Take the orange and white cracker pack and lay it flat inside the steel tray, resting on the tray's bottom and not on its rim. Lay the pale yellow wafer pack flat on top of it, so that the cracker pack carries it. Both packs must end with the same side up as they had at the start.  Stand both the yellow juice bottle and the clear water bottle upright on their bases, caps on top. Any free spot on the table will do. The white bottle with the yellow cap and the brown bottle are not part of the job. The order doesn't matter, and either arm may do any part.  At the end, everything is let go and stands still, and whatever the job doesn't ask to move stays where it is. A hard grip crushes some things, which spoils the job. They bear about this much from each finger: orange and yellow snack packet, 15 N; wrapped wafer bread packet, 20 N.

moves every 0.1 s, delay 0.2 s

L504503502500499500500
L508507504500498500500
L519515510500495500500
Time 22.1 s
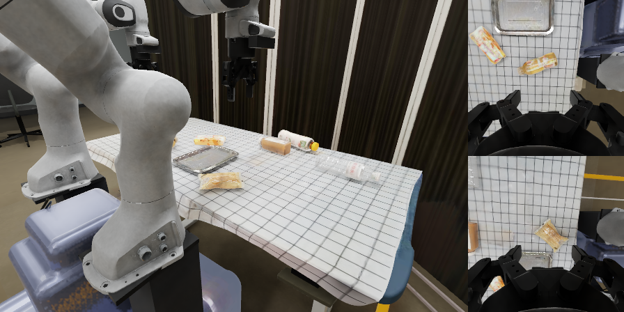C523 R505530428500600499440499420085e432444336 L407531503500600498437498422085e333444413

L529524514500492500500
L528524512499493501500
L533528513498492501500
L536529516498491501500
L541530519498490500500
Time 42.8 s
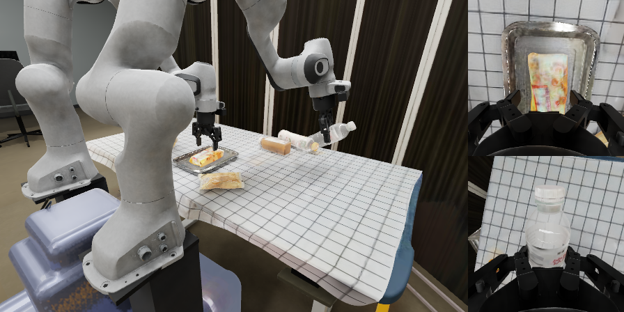C523 R585568459532594493456509411052e483454403 L469587485497600499581501442085e391446455

R466491494497497486490 L463482514493496501500
R470491494497497487490 L460487514492495501500
R471490494496497486490 L456489516491494502500
R470490496496497486490 L455489519491494502500
R468491498496497486490 L455488520491494502500
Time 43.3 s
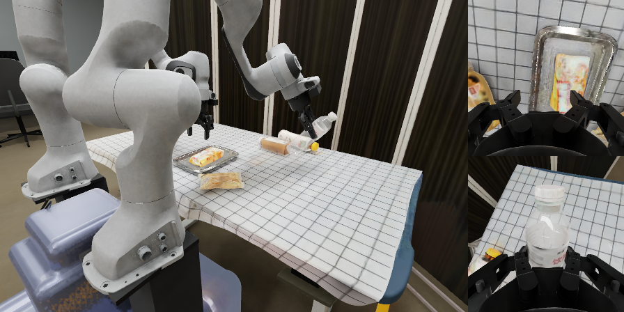C523 R575566462553584487464509407052e471450404 L457580493493599492586501448085e382442455

R468491498496497486490 L456487519491493501500
R476493493497499491490 L469490510493496499500
R478492491496500490490 L470490509492496499500
R479491491495500489490 L469490509492495500500
R478489491494499486490 L464489513491494500500
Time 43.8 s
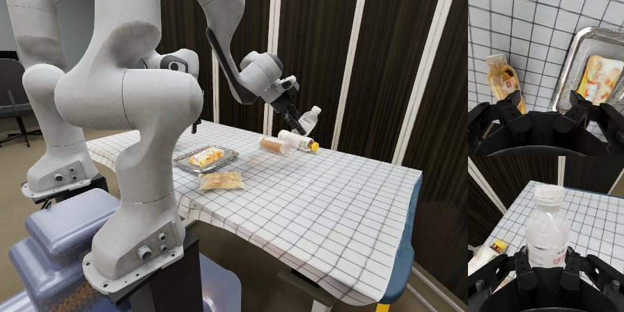C523 R566564466567573487472509404052e463449405 L442577503489598483590502456085e376440456

R481492491496500490490 L473490510493496499500
R478492493495499489490 L472492512492495499500
R477491493494499486490 L471493513492495499500
R479490492494499486490 L473495512492495499500
R475491495493498483490 L475498514492495498500
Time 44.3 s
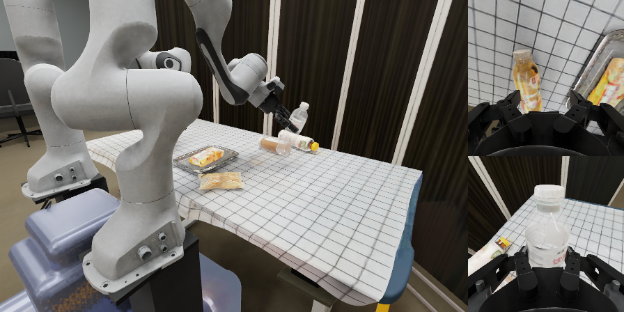C523 R559561469578560486478506403052e457449406 L430576509487596476593503463085e373440457

R472492497491497480490 L478501513492496498500
R475500497491497480490 L487505509494497498500
R478509497492497482490 L495509505495499498500
R488517494494499486490 L503509501496500497500
R497518490496500489490 L507507499496500497500
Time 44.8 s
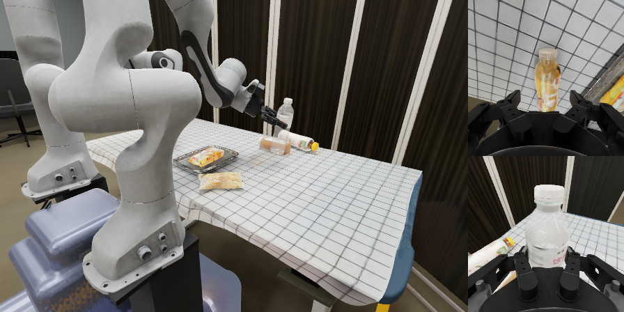C523 R547560472589543487484502401052e449450409 L419576514486594470595503468085e371440459

R504516488497501492490 L508505499497500497500
R507510489498502493490 L508503500497501497500
R508506492499502495490 L508502500498501496500
R507504494499501496490 L508501500498501496500
R507505494500501496490 L506501500498500497500
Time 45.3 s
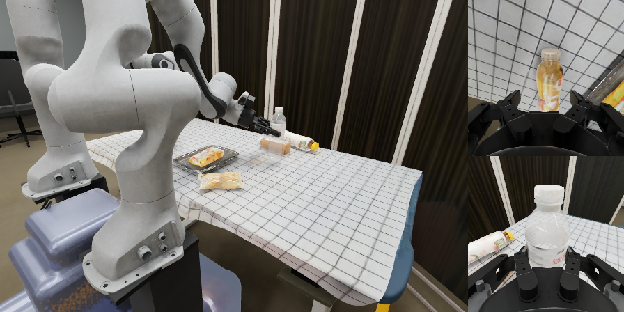C523 R545568472592537486486499401052e444456415 L419577514486594468595503468085e372440460

R507506493500502497490 L504501500
R508505492500502497490 L502501500
R508504492500502497490
R508503492
R507501492
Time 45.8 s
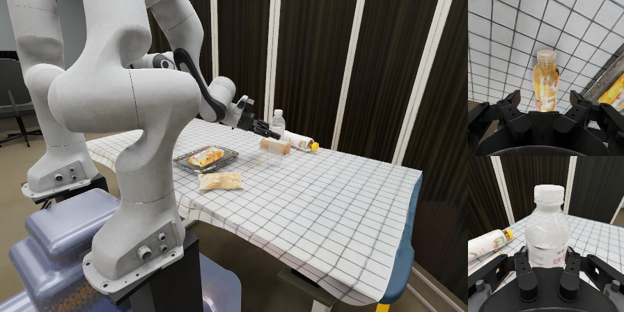C523 R545570472593535486486499401052e443458417 L421578514489594467595500468085e373441461

R507500493
R507499492
R507499492
R507499492
R506499492
R505499493
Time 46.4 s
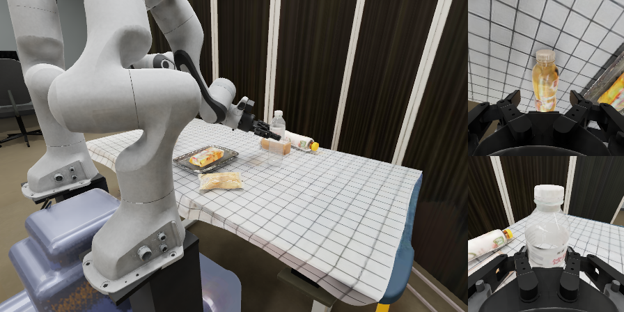C523 R545571472593535486485500401052e443459418 L421578514489594467595500468085e373441461

R503499494
R501499496
R500500497
R499500498
R498499498
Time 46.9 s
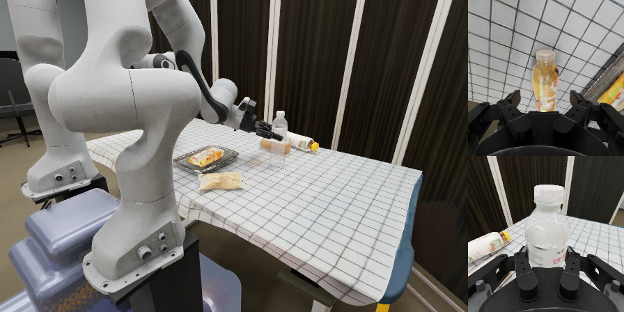C523 R547571470593534485484500401052e443459419 L421578514489594467595500468085e373441461

R498499498
R498499499
R498500499
R498499499
R498499500
R498499500
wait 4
R499500500500500501533 L500504500
R499500500500500501533 L500507499
R500500500500500501533 L500517498
R499501500500500501524 L500527497500501500500
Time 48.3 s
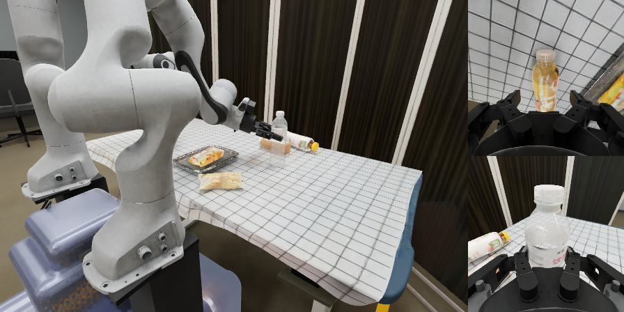C523 R547571470593533485484499401057e443459419 L421578514489594467595500468085e373441461

R499502500500500501514 L499538494
R499503500500500501505 L499546493
R496502500 L498548491
R492501501 L498547490501503499500
R482496502 L498539491502503499500
